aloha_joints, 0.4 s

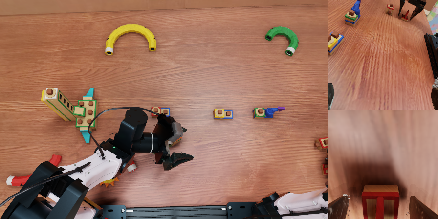R joints -61 100 51 -42 0 30, 129 -487 20, 1 0 -100, -100 4 -1, 58. L joints -33 87 23 29 51 8, 197 -32 115, 3 -93 -35, -94 -14 31, 92. Camera 19 24 908, 34 1 -94, -2 -100 -1
[-0.571, 1.511, 0.408, 0.513, 0.887, 0.134, 1.00, -1.068, 1.737, 0.894, -0.730, -0.001, 0.530, 0.63]

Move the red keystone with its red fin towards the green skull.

[-0.571, 1.511, 0.408, 0.513, 0.887, 0.134, 1.00, -1.068, 1.751, 0.880, -0.715, 0.001, 0.537, 0.63]
